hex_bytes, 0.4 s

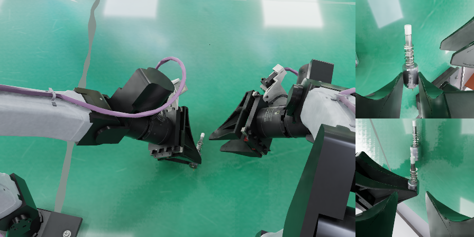R 88 596 311, -69 65 32, 61 76 -23, 38. L 30 627 286, 70 70 13, 71 -68 -20, 21. Camera 702, 0 86 52, 100 0 0

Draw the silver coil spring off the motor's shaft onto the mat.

8008008008048017F78EB8067FB7FF7ED80D7FFE7D
